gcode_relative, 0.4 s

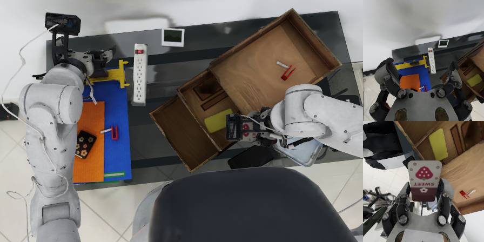R 302 -203 239, 2 18 -98, 99 -14 0, 69. L 556 230 366, 79 -15 -59, -19 -98 0, 120. Camera 185 28 1056, 20 -2 -98, -11 -99 0

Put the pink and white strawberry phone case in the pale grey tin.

T1 G91 G1 X-17.8 Y-104.5 Z-24.5 A0.0 B0.1 C-10.7 S28.3
